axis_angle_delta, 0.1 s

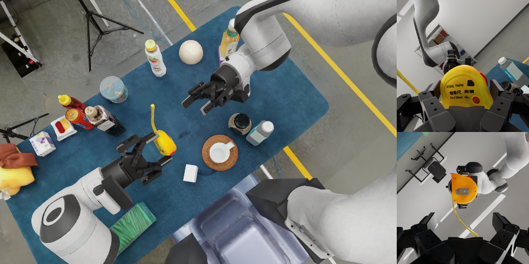R 448 -109 379, -18 97 14, -69 -23 69, 85. L 404 25 383, 0 -99 -10, -71 7 -70, 73. Camera 276 -6 985, 17 -12 -98, -57 -82 0

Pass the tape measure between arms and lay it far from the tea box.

right rotation: 0.31 0.93 0.22 0.1
left position: 1.5 -1.3 1.2; rotation: -0.93 -0.12 0.35 5.5; gripper: 3.3
